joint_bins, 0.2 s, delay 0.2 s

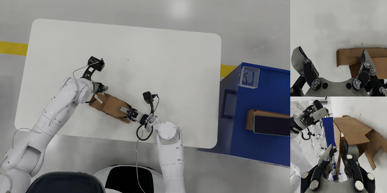R joints -75 -84 84 -78 -8 -2 57, 426 -37 87, 42 86 -29, -12 -26 -96, 25. L joints 32 -77 -42 -65 52 8 -69, 551 90 90, 34 -16 -93, -44 -90 0, 116. Camera 267 -142 1330, 18 0 -98, 2 -100 0

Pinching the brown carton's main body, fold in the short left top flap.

128 128 128 128 128 128 128 57 130 128 128 128 128 126 131 255
